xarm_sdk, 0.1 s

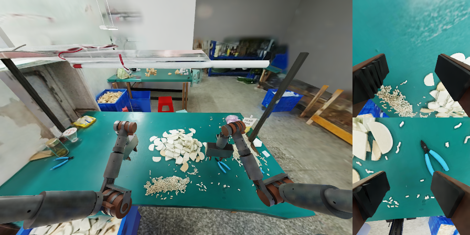R 573 -253 117, 11 -4 -99, -14 -99 3, 57. L 607 304 113, 9 2 -100, 94 -34 8, 63. Base. Camera 150 -2 781, 79 0 -61, 0 -100 -1
right.set_servo_cartesian([572.9, -252.7, 117.0, 178.5, -6.5, -7.6])
right.set_gripper_position(670)
left.set_servo_cartesian([607.4, 303.9, 112.9, 175.7, -2.9, 70.0])
left.set_gripper_position(739)
base.move(0.0, 0.0, 0.0)

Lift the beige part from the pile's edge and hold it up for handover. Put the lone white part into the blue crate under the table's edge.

right.set_servo_cartesian([572.4, -204.9, 105.8, 179.7, -4.6, -19.1])
right.set_gripper_position(666)
left.set_servo_cartesian([616.5, 261.2, 101.2, 177.1, -0.9, 77.0])
left.set_gripper_position(737)
base.move(0.0, 0.0, 0.1)
